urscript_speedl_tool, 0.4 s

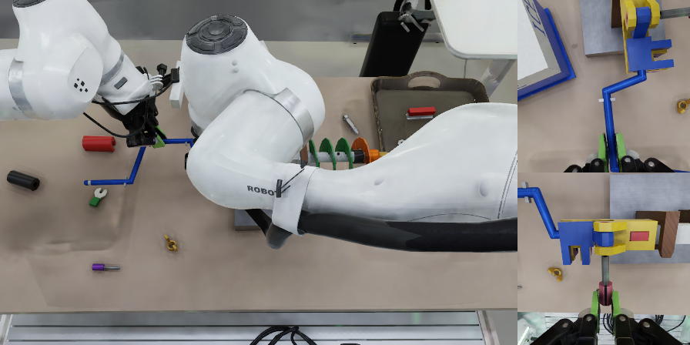R -44 674 375, 0 100 1, 100 0 4, 15. L -184 698 486, 27 96 2, 4 1 -100, 10. Camera 858, 1 86 51, 100 -2 0

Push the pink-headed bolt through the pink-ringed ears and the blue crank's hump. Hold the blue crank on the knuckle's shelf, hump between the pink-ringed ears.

speedl(in_tool([0.016, -0.001, 0.001, 0.00, 0.00, 0.00]), a=5) # right
rq_move(254) # right
speedl(in_tool([-0.001, 0.001, 0.000, 0.00, 0.00, 0.00]), a=5) # left
rq_move(255) # left
